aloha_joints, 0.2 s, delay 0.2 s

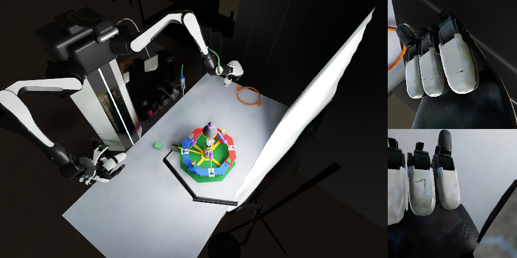R joints -60 -27 52 62 -40 13, 277 -218 125, 50 82 -29, 20 22 96, 91, tips 35 125 70, 36 9 77, 23 74 8, 39 72 -5, 53 72 -17. L joints 68 -45 74 51 57 -64, 322 592 73, 30 5 -95, 21 97 12, 56, tips 28 -113 74, 30 -32 77, 20 -74 9, 32 -73 -5, 47 -73 -20. Camera 792 -290 1024, -36 40 -84, 74 67 0
[1.180, -0.794, 1.283, 0.890, 0.991, -1.119, 0.59, 0.028, -0.113, 0.074, 0.030, -0.032, 0.077, 0.020, -0.074, 0.009, 0.032, -0.073, -0.005, 0.047, -0.073, -0.020, -1.055, -0.471, 0.907, 1.075, -0.690, 0.222, 0.95, 0.035, 0.125, 0.070, 0.036, 0.009, 0.077, 0.023, 0.074, 0.008, 0.039, 0.072, -0.005, 0.053, 0.072, -0.017]

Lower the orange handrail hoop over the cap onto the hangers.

[1.209, -0.916, 1.544, 0.707, 0.858, -0.993, 0.43, 0.028, -0.110, 0.074, 0.030, -0.034, 0.077, 0.020, -0.074, 0.009, 0.032, -0.073, -0.005, 0.047, -0.073, -0.020, -1.055, -0.471, 0.907, 1.075, -0.690, 0.222, 1.00, 0.035, 0.125, 0.070, 0.036, 0.009, 0.077, 0.023, 0.074, 0.008, 0.039, 0.072, -0.005, 0.053, 0.072, -0.017]
